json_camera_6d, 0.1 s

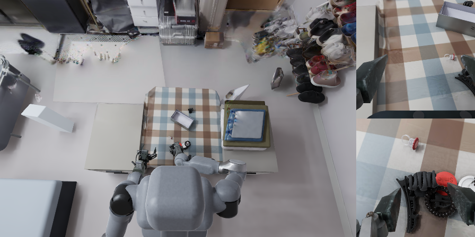R -24 239 1465, -17 -15 97, 95 -28 12, 61. L -210 208 1303, 16 -58 80, 98 18 -7, 88. Camera 1528, 1 -34 -94
{"right": {"position": [-0.024, 0.239, 1.465], "rotation": [-0.258, -0.947, -0.192, 0.952, -0.283, 0.117], "gripper": 0.061}, "left": {"position": [-0.210, 0.208, 1.303], "rotation": [0.108, -0.796, -0.596, 0.981, 0.182, -0.066], "gripper": 0.088}}

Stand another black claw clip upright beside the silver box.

{"right": {"position": [-0.023, 0.239, 1.467], "rotation": [-0.318, -0.929, -0.188, 0.929, -0.346, 0.135], "gripper": 0.062}, "left": {"position": [-0.210, 0.208, 1.303], "rotation": [0.108, -0.796, -0.596, 0.981, 0.182, -0.066], "gripper": 0.088}}
